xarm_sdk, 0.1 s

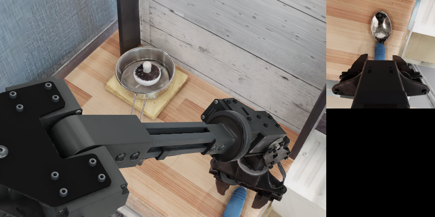R 288 -117 43, 0 0 -100, 21 -98 0, 43. Camera 28 -174 620, 44 33 -83, 59 -80 0
arm.set_servo_cartesian([288.0, -116.9, 42.7, 179.9, 0.1, 12.2])
arm.set_gripper_position(655)

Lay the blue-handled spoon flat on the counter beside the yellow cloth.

arm.set_servo_cartesian([286.1, -117.6, 28.2, 179.8, -0.6, 12.0])
arm.set_gripper_position(665)
